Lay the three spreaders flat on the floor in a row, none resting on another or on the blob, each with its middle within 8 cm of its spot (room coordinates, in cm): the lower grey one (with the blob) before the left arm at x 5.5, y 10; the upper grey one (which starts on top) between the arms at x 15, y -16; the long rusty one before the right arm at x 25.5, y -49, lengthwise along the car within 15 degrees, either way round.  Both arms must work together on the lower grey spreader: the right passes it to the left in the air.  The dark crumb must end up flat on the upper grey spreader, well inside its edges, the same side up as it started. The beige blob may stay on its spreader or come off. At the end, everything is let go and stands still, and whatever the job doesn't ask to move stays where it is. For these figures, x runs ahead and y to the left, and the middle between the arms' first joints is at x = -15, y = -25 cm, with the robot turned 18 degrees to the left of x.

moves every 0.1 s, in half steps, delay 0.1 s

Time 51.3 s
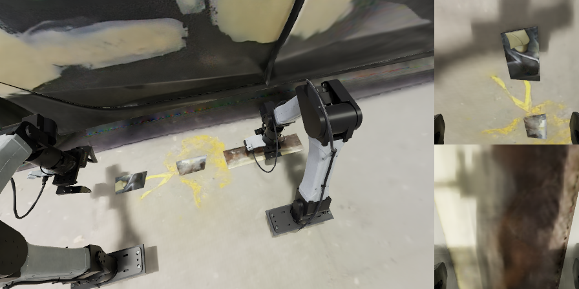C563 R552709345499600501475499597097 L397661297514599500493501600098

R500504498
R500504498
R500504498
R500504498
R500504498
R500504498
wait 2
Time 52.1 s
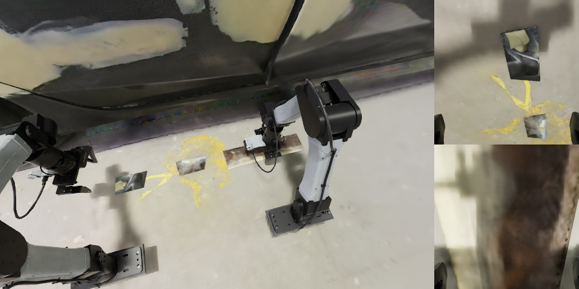C563 R552709345499600500475500597097 L397661297514599500493501600098

R500492500
R500484500
R500466500
R500450502
R531442509504512499500
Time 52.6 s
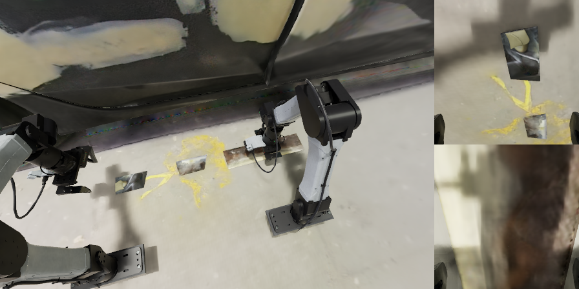C563 R553708343500600498475502597097 L397661297514599500493501600098

R560440516506522499500
R611458517504540499495
R641472518502548498495
R651482518502552498492
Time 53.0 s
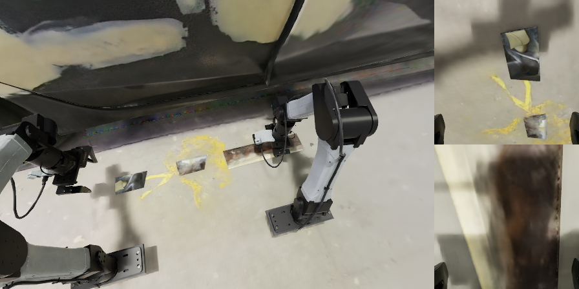C563 R568702346499600499494501600093 L397661297514599500493501600098

R647484519502548498492
R627490516500542498492
R614496510498538500492
R595500503496532501492
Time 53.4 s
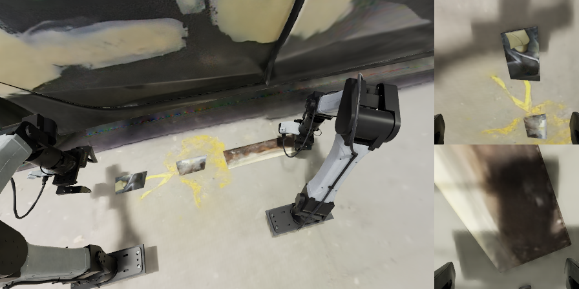C563 R592700351500600503523498597082 L397661297514599500493501600098

R581500501496530501492
R559508499496522501492
R543514499496516501492
R527526496496510501492
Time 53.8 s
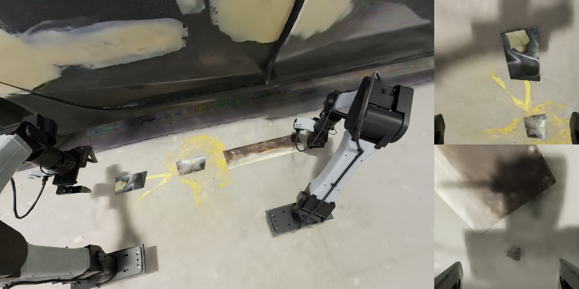C563 R605701352500600502536498593070 L397661297514599500493501600098

R521532497496506499492
R514528498498502500492
R515522504502502498492
R513510510505500497492
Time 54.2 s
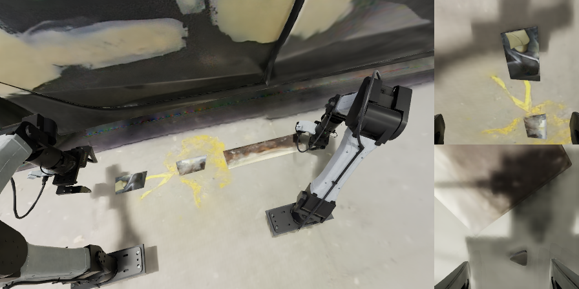C563 R606706350498600498538502593058 L397661297514599500493501600098

R510502512505500497492
R506500511505500497492
R507500509503500496492
R505500507502500498492
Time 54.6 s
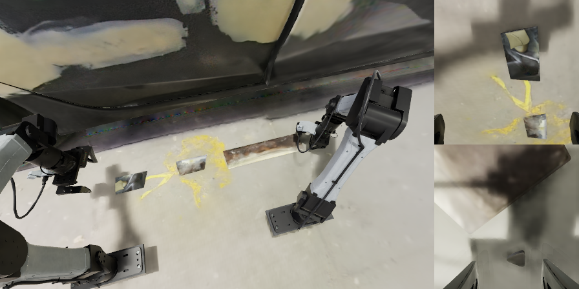C563 R607706351499600499538501593046 L397661297514599500493501600098

R505500507502500498492
R503500505502500498495
R504500503
hold
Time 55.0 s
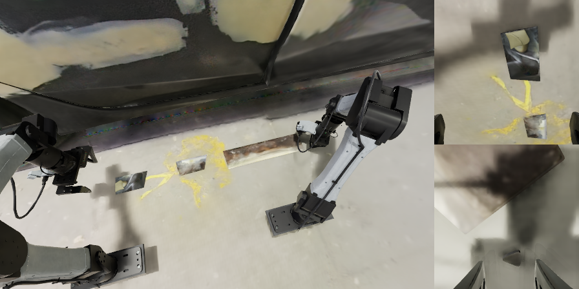C563 R607706352500600500538500593039 L397661297514599500493501600098

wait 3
R503508496
R505514495
R505516495
R505516495
